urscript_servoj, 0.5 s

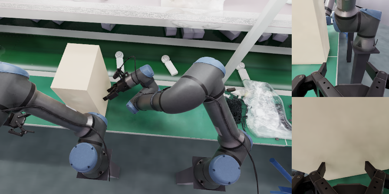R joints -36 -134 -102 9 136 -2, 376 303 95, -30 81 -51, 86 0 -50, 88. L joints -2 -118 -97 -126 88 178, 155 607 148, 0 -94 -34, -100 0 0, 88. Camera -91 40 1015, 46 2 -89, 8 -100 2
servoj([-0.6335, -2.3318, -1.7819, 0.1600, 2.3729, -0.0419]) # right
rq_move(0) # right
servoj([-0.0402, -2.0617, -1.6843, -2.1945, 1.5310, 3.1120]) # left
rq_move(0) # left

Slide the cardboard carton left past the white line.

servoj([-0.6015, -2.3539, -1.7102, 0.1310, 2.3515, -0.0107]) # right
